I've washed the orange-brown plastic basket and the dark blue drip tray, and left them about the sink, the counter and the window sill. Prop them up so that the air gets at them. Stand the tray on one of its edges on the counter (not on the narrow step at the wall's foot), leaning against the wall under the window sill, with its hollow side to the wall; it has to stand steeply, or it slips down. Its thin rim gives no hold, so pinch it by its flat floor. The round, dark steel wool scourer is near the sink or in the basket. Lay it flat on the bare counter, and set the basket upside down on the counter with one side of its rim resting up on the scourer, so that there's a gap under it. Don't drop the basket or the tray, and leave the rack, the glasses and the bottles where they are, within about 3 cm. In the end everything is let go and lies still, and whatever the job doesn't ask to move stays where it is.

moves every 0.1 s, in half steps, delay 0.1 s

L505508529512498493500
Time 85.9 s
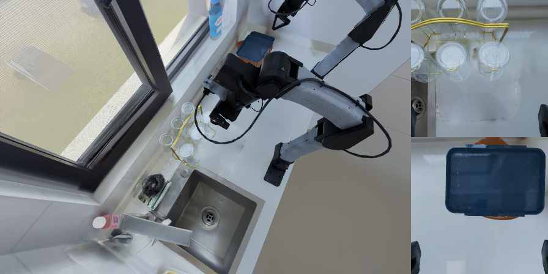C565 R572631451467592522552499585098 L505622327455585528551499586098

L510516559524498486500
L518526582531498481487
L521528596536502478487
L523524595536502478493
L521524596536502478460
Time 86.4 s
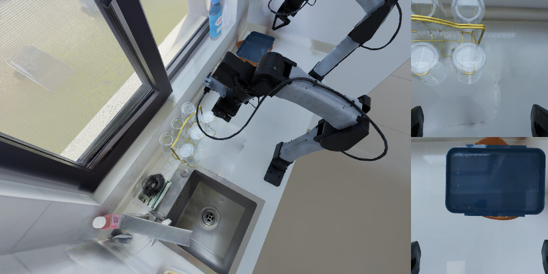C565 R572631451467592522552499585098 L507628338464585539551483584086

L522522598536504478460
L523524599535504476478
L517514575529502482500
L519512576529504482500
L522514581529504482500
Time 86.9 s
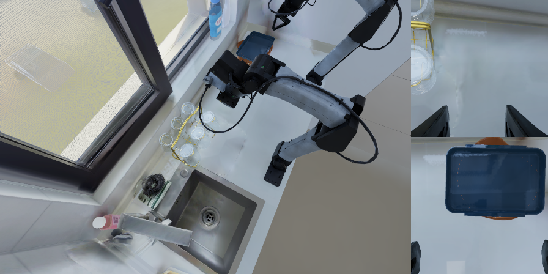C565 R572631451467592522552499585098 L510634353474581553549464579045

L529520594531508478500
L521514575526506481500
L519512576526506481500
L522510581528506480500
L532518594530508476500
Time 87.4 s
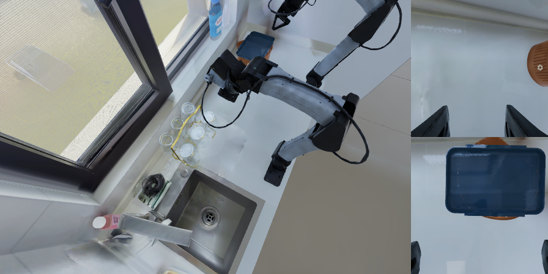C565 R572631451467592522552499585098 L513639365484576563548450573045

L525512573525506479500
L523510574528506480500
L524506580531508481500
L532514594533510477500
L526508575526508481500
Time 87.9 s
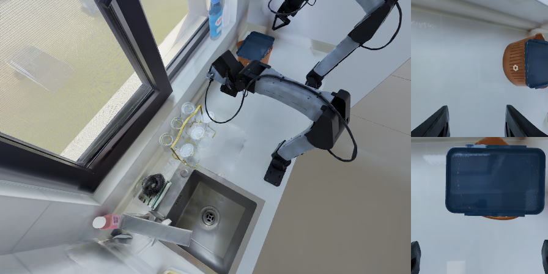C565 R572631451467592522552499585098 L518647380496567574543434562045

L525508573525508479500
L527506577527508478500
L535516588528512476500
L539526591527514474500
L539522591528512473500
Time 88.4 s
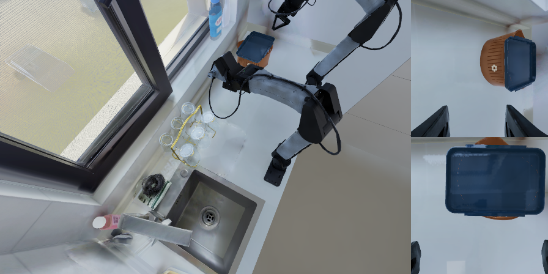C565 R572631451467592522552499585098 L522653392506559580536424554045

L538516589529512475500
L539514591531512474500
L539514591531512474500
L538516589531512474500
L538516584529512475500
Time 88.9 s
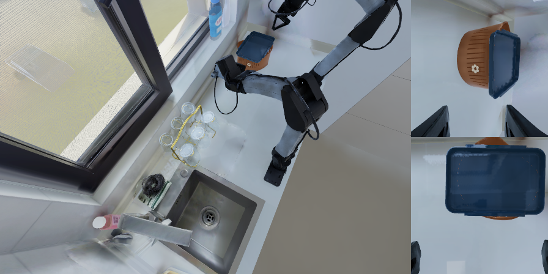C565 R572631451467592522552499585098 L529664410520546587523412541045

L534510575527512478500
L531504565523510480500
L529498552523510483500
L523492538518508488500
L521492530515508490500
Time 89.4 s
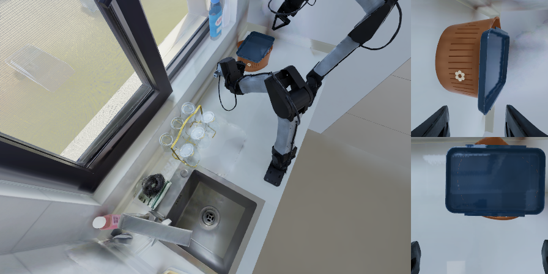C565 R572631451467592522552499585098 L533670420527535590514406532045

L521496525513508490500
L521500525511508491500
L523504524510508492500
L522502522508508493500
L521500521508508493500
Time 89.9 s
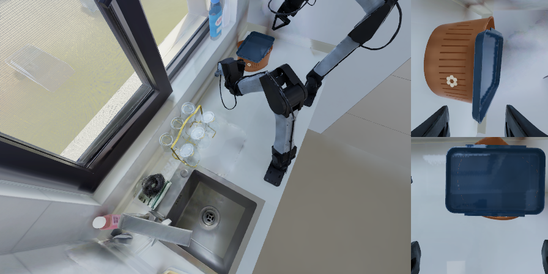C565 R572631451467592522552499585098 L534672425529529591510404527045

L519498522508508493500
L518496520508508493500
L516492516507508496500
L514486513508508498500
L511482512507508501500
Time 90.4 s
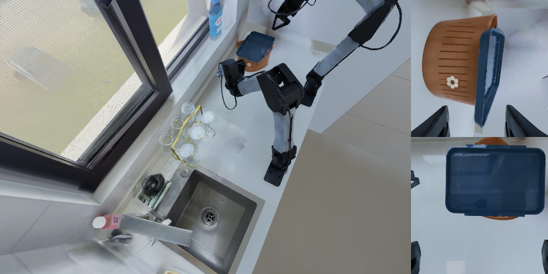C565 R572631451467592522552499585098 L536674427531527591507404526045

L510484510507508501500
L510486510506508499500
L509490509504506500500
L507494505
L505498502
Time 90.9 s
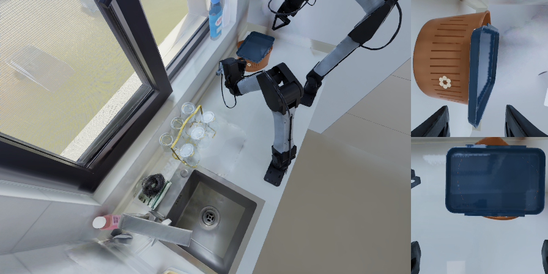C565 R572631451467592522552499585098 L536672428533525591508403523045

hold
hold
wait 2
L507492508515508498500
L513482516529516495500
L520494523536524491500
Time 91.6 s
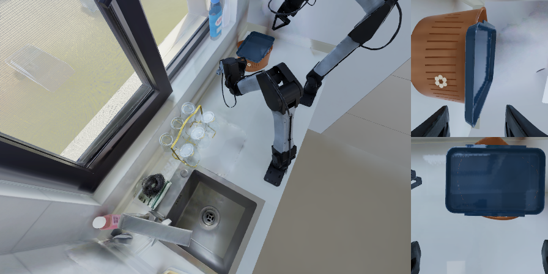C565 R572631451467592522552499585098 L537672429536520591507402518045

L523504524538526490500
L525512532534524491500
L527514536529520491500
L529506541521514493500
L530500543514508497500
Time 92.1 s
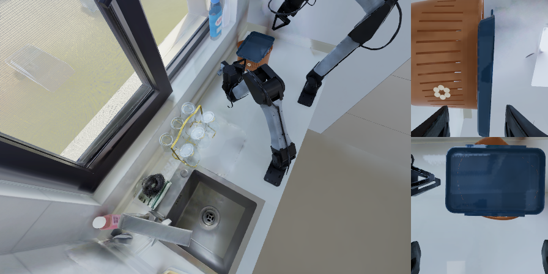C565 R572631451467592522552499585098 L541681437549502587500400502045

L528492542509504500500
L525490541
L515496535
L508504527
L499510519496494497500
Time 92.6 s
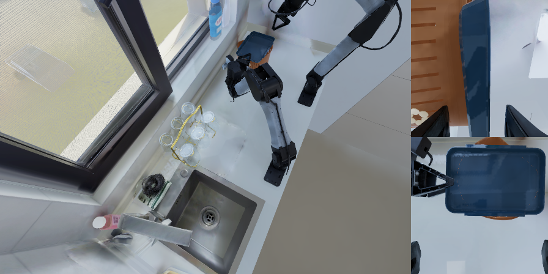C565 R572631451467592522552499585098 L548679445554497584501400496045

L494512515496492497500
L492512511495492498492
L493512508495492498492
L492510507495494498484
L492510507496494497484
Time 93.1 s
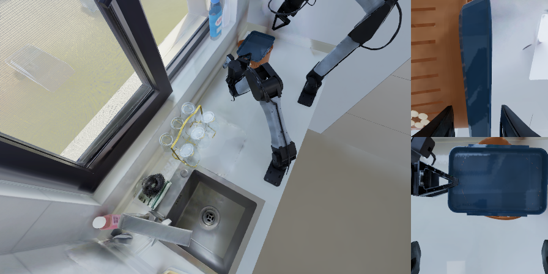C565 R572631451467592522552499585098 L548679446554497584501400497035

L492508507496494497484
L494510506496494497485
L493508504497494499487
L495508503497496499491
L498506501497498499494
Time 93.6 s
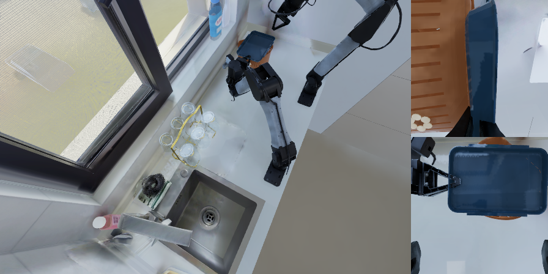C565 R572631451467592522552499585098 L548680446552498585500400497005

L498504501
L498504501
L498504501
L496492497
L496478493
L492460486
L488442479
L484430470
L483420466
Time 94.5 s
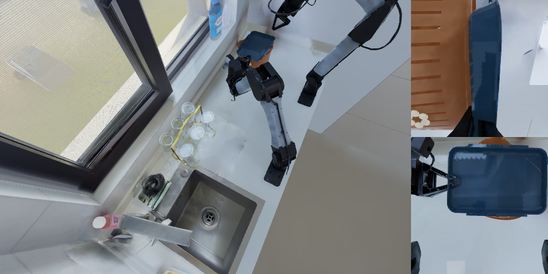C565 R572631451467592522552499585098 L548678445551501586498400502005

L483426473507502505496
L486436478510502506496
L493446483512504505496
L500452484512504505496
L501450486513504507496
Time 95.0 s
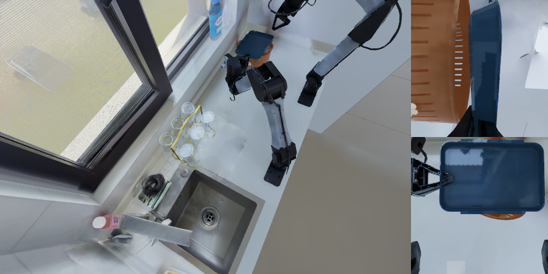C565 R572631451467592522552499585098 L546675443550502587497400504005

L501450486513504507496
L500450488513504507496
L498460492512504505496
L499478494507502505496
hold
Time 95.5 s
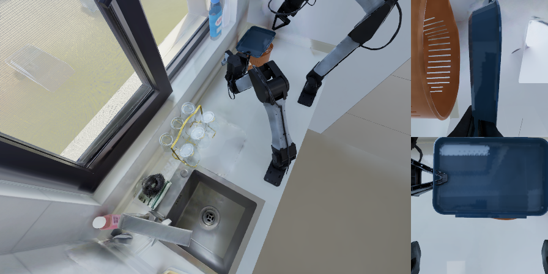C565 R572631451467592522552499585098 L546669442551499586499400499005

L500504500
hold
hold
hold
L491496480493496495496
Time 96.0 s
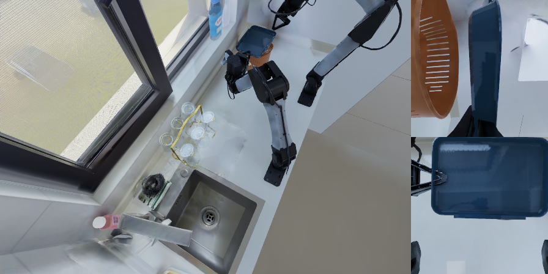C565 R572631451467592522552499585098 L545669442552499586500400498005

L483488457486492492496
L472478433479486487496
L464470426478482485496
L468476438478482485496
L470488441471478482496
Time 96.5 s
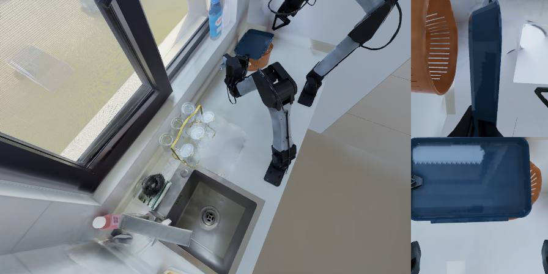C565 R572631451467592522552499585098 L541662429545503589496400505005

L470500437465474478496
L474508446465476478496
L469504444464470476496
L467508441459466475496
L467514432452462472496
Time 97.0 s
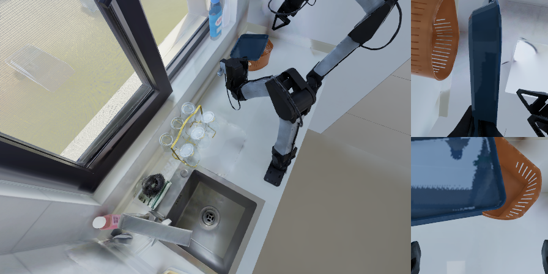C565 R572631451467592522552499585098 L538656418534512593488402517005

L464514431450458473496
L467522436450458473496
L470536437448458472496
L469544440447458470496
L465542441448456472496
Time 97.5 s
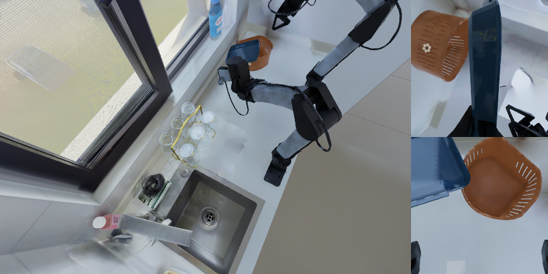C565 R572631451467592522552499585098 L534650405514529595474409532005

L463530445450456475496
L463516450452456479496
L461508451454456482496
L462512448454456482496
L461518446451456481496
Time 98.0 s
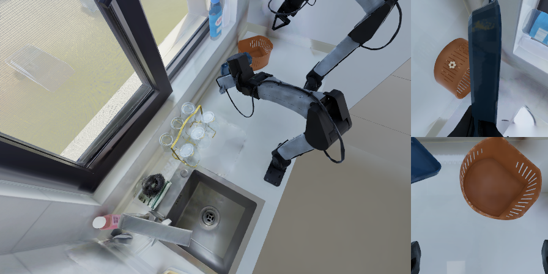C565 R572631451467592522552499585098 L530649395495553584455423546005

L461520446451456481496
L461518446450456484496
L459524447450456484496
L455530452447456483496
L455534456447458483496
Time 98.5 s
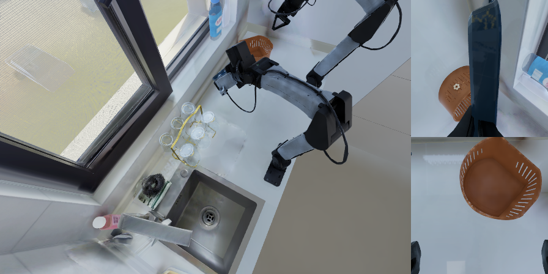C565 R572631451467592522552499585098 L523644389480570568442436550005

L452534458448460485496
L450530459447460486496
L446530461448460488496
L445530462448462488496
L460536461457470489496
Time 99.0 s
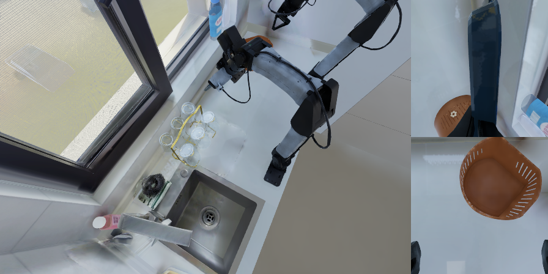C565 R572631451467592522552499585098 L514642388471584546430449550005

L467538461460472490496
L473536464463476491496
L469530474466478492496
L471530477468480492496
L484532475473482492496
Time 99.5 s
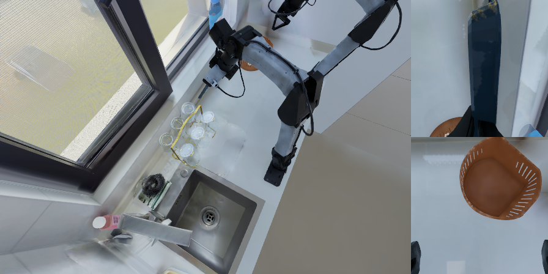C565 R572631451467592522552499585098 L508642387468589533425455549005

L485532474475484491496
L486532476476484493496
L479530479476484493496
L478532480474484494496
L482532480476484493496
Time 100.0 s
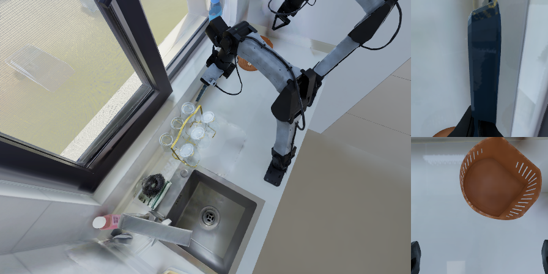C565 R572631451467592522552499585098 L505642387467591526423459548005

L490532478478488494496
L496532477480488493496
L497530479483490494496
L497530481483490494496
L495530482483492494496
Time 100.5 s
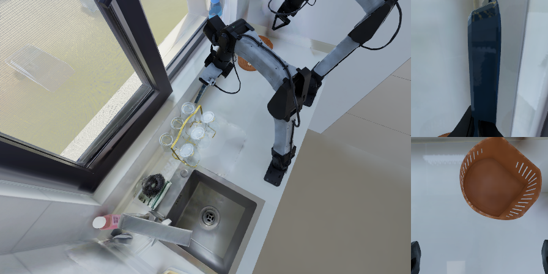C565 R572631451467592522552499585098 L504642387467592521421461547005

L497526486485492494496
L498518488489494497496
L501506490495496498496
L500498496
hold
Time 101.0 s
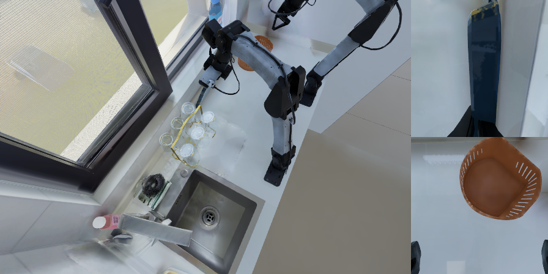C565 R572631451467592522552499585098 L503645385468594514419466547005

hold
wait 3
L499506503499502498496
L496512505497502495496
L490520508496502493496
L487528510496502489496
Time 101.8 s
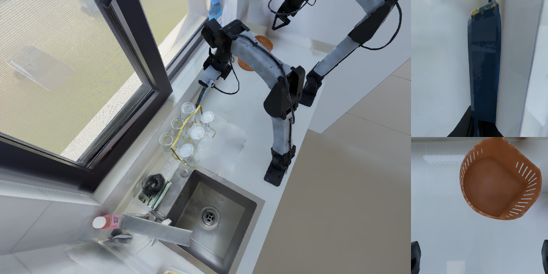C565 R572631451467592522552499585098 L502645386468594513418466546005

L491530509495502487496
L494526510495504487496
L502518508497506490496
L507514505498506492496
L506510506500506496514
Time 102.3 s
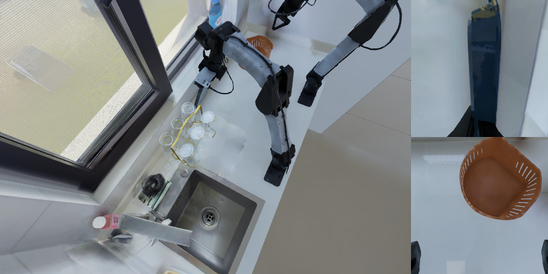C565 R572631451467592522552499585098 L498649387472595510416470546005

L500508509501506497511
L492506514503506501515
L483506519505506504505
L472506524507506508509
L465506528509506511506
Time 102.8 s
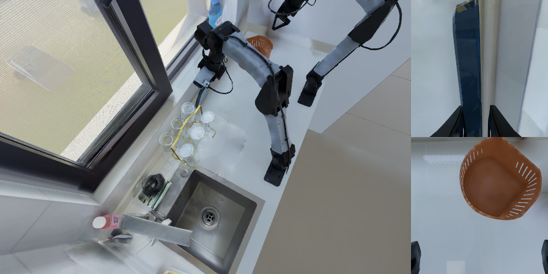C565 R572631451467592522552499585098 L497649388470595512417468546023

L460506531510504513510
L457506530509504516507
L453508531509504516509
L453508531507504517506
L453512531507504517508
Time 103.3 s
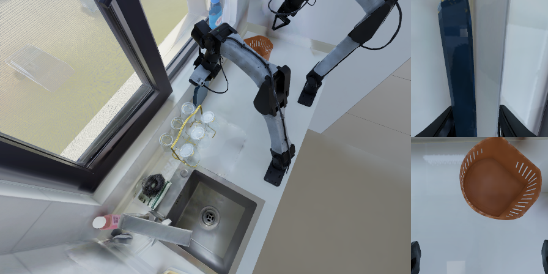C565 R572631451467592522552499585098 L491648392463591518420459544036

L456512529506504515505
L465510524504504511500
L470512521503504510500
L474512519502504508500
L474508519503506510500
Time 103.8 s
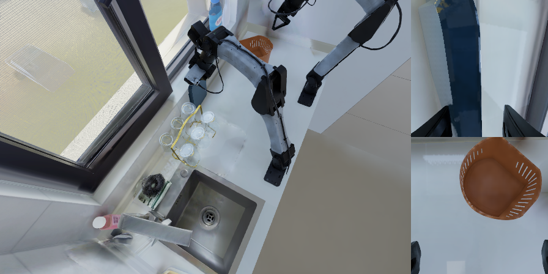C565 R572631451467592522552499585098 L484650396456587521423451542042

L477508517502504508500
L477510517502504508500
L477512517502504508500
L477512517501504506500
L483512511498504505500
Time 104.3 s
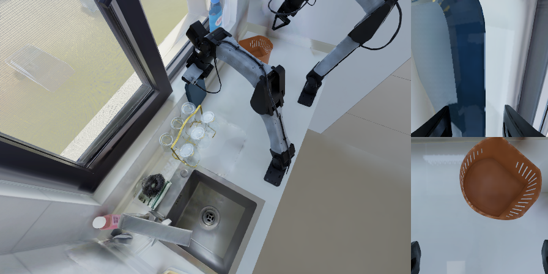C565 R572631451467592522552499585098 L481649398452585524426447540042

L489514509
L493510508
L495508507
L495508507
L495508507
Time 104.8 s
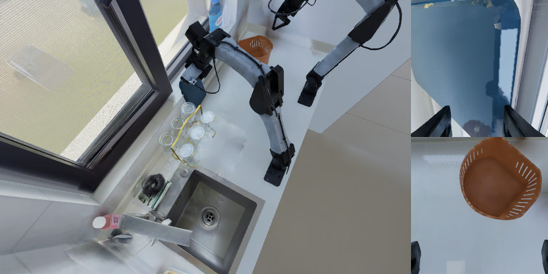C565 R572631451467592522552499585098 L480650398451584523426446541042

L497508506
L498506505
L499504503
hold
hold
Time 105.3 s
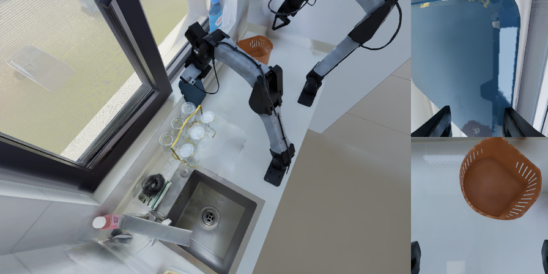C565 R572631451467592522552499585098 L479651399451584523427446542042

hold
L497496504503500501500
L494492506504500503500
L487484510506500506500
L482478512505500509500
L479476512505500509500
L478480510505500509500
L482488505503500505500
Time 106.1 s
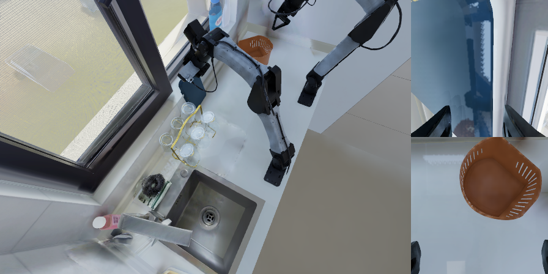C565 R572631451467592522552499585098 L477648401448581526430442541042

L483492503
L483494503
L487498501
L492502498
L494504497
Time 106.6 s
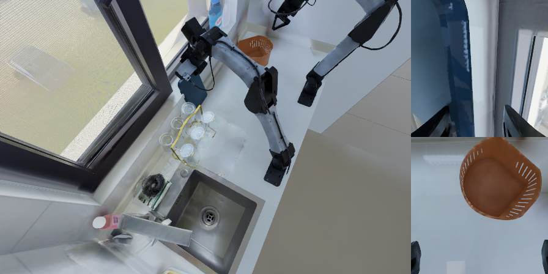C565 R572631451467592522552499585098 L474647403446580527431440541042

L497504495
L499502494
L501502493
L501500493
L499502494
L499500494
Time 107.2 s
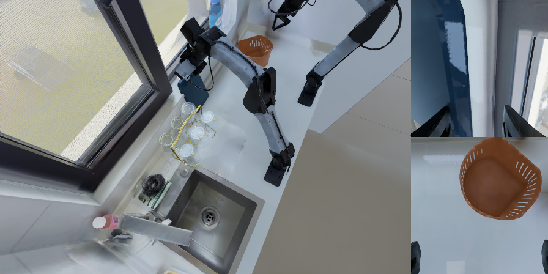C565 R572631451467592522552499585098 L473648403447580527431440541042

L500500496
hold
hold
hold
L511490491500500500508
L521482484500500500508
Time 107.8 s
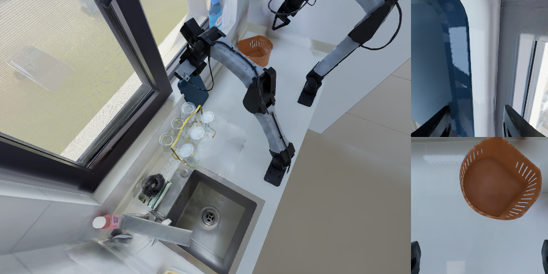C565 R572631451467592522552499585098 L473648402447580526430441541046

L536468473497500499506
L546442468501502502500
L546416447500508504500
L543414428496514505500
L530430415489518501500
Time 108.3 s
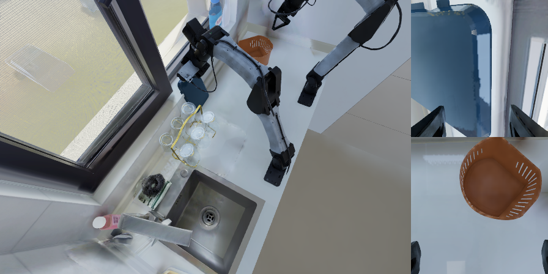C565 R572631451467592522552499585098 L478645397449582524430444544051

L517452406486520499500
L510472407484522495500
L510480407484522495540
L511476412486524496540
L511472412487524498522
